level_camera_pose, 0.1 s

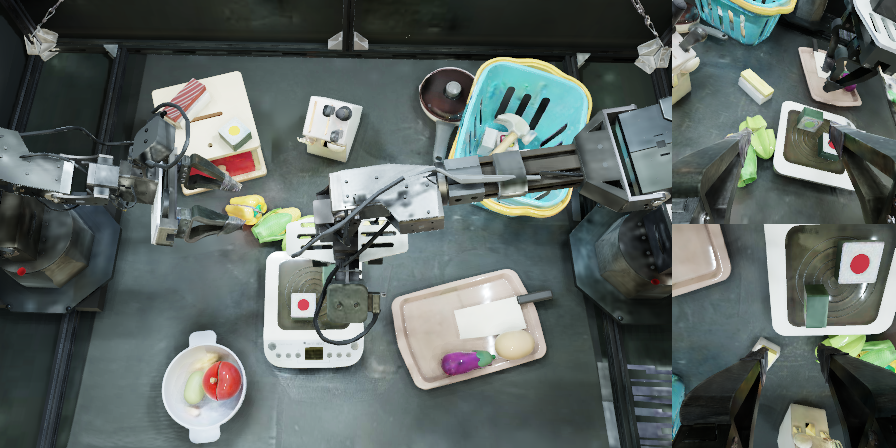R 25 758 251, 4 100 0, -100 4 -1, 35. L -132 715 311, 93 38 4, 16 -32 -93, 60. Camera 895, 1 93 37, 100 -1 0
R506690313504600500400504499035 L467679328593538504516468407060

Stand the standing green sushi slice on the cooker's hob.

R510684312502600500400502499036
